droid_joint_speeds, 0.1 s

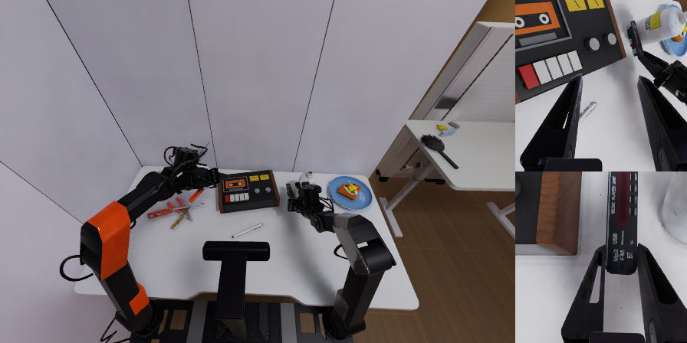R joints 17 105 -51 -18 0 11, 423 -197 67, 74 24 -63, 19 -97 -15, 22. L joints -28 101 -96 27 -15 -36, 389 88 240, 56 -60 -57, -19 -76 62, 42. Camera -83 -33 815, 66 0 -75, 2 -100 2

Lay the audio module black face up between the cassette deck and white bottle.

[0.01, 0.14, 0.10, -0.23, -0.01, 0.00, 0.87, 0.00, 0.00, 0.00, 0.00, 0.00, 0.00, 0.54]
